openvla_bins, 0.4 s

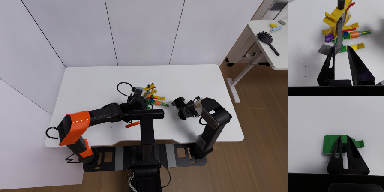R 370 62 986, 76 -25 60, 53 77 -36, 10. L -12 22 825, 33 -31 89, 91 37 -20, 23. Camera 921, 1 -49 -87

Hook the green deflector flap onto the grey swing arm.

128 124 122 129 127 129 0 128 128 128 128 128 128 65
